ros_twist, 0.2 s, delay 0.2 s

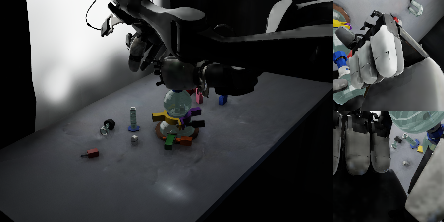R 450 70 243, 61 -64 -48, -71 -70 4, 62, tips 42 117 70, 45 30 77, 27 74 5, 40 74 -9, 51 73 -27. L 548 129 209, -48 19 -86, 22 -92 -33, 31, tips 35 -102 69, 35 -44 71, 12 -75 5, 24 -76 -10, 38 -77 -26. Camera -248 942 737, 56 -66 -51, -76 -65 0

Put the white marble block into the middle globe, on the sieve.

right_twist: {linear: {x: 0.009, y: -0.014, z: -0.005}, angular: {x: 0.00, y: 0.00, z: 0.00}}
right_gripper: {position: 0.018}
right_thumb: {thumb_x: 0.000, thumb_y: 0.000, thumb_z: 0.000}
right_index: {index_x: 0.000, index_y: 0.000, index_z: 0.000}
right_middle: {middle_x: 0.000, middle_y: 0.000, middle_z: 0.000}
right_ring: {ring_x: 0.000, ring_y: 0.000, ring_z: 0.000}
right_little: {little_x: 0.000, little_y: 0.000, little_z: 0.000}
left_twist: {linear: {x: 0.000, y: 0.000, z: 0.000}, angular: {x: 0.00, y: 0.00, z: 0.00}}
left_gripper: {position: 0.037}
left_thumb: {thumb_x: 0.000, thumb_y: 0.000, thumb_z: 0.000}
left_index: {index_x: 0.000, index_y: 0.000, index_z: 0.000}
left_middle: {middle_x: 0.000, middle_y: 0.000, middle_z: 0.000}
left_ring: {ring_x: 0.000, ring_y: 0.000, ring_z: 0.000}
left_little: {little_x: 0.000, little_y: 0.000, little_z: 0.000}
